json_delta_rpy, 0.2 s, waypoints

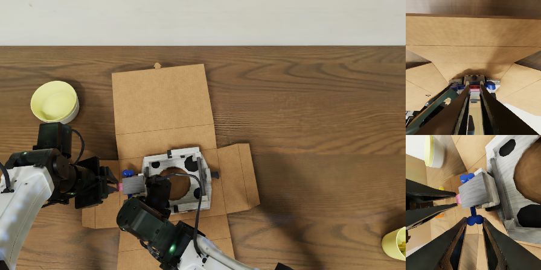R 273 172 51, 44 56 -70, -9 -75 -66, 27. L 316 216 65, 8 -41 -91, 99 16 2, 17. Camera 151 3 818, 37 0 -93, 1 -100 0

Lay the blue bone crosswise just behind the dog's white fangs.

{"right": {"position": {"x": 1.0, "y": 1.1, "z": -3.7}, "rotation": {"roll": -0.3, "pitch": -0.3, "yaw": -0.1}, "grip": 0.00}, "left": {"position": {"x": -2.0, "y": 1.1, "z": -5.1}, "rotation": {"roll": -0.9, "pitch": 0.0, "yaw": -0.9}, "grip": 0.00}}
